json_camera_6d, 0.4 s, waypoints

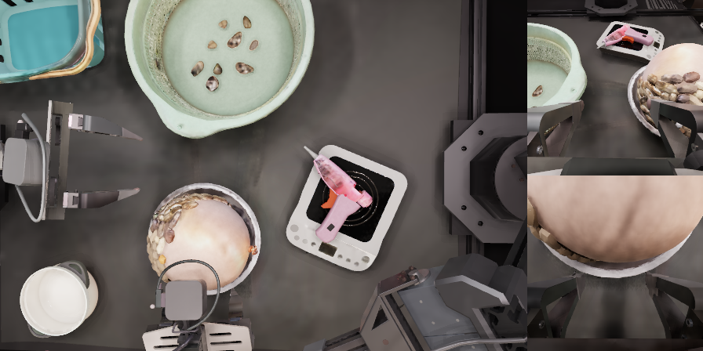R -85 196 649, 3 -40 92, 99 -10 -7, 66. L -181 -16 554, 90 6 42, -7 100 1, 65. Camera 689, -8 3 -100
{"right": {"position": [-0.085, 0.196, 0.649], "rotation": [-0.119, -0.911, -0.396, 0.992, -0.097, -0.074], "gripper": 0.066}, "left": {"position": [-0.181, -0.016, 0.554], "rotation": [0.421, 0.038, -0.906, -0.067, 0.998, 0.011], "gripper": 0.065}}

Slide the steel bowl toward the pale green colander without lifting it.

{"right": {"position": [-0.079, 0.150, 0.652], "rotation": [-0.126, -0.905, -0.406, 0.991, -0.098, -0.089], "gripper": 0.066}, "left": {"position": [-0.180, -0.016, 0.553], "rotation": [0.419, 0.040, -0.907, -0.068, 0.998, 0.013], "gripper": 0.065}}
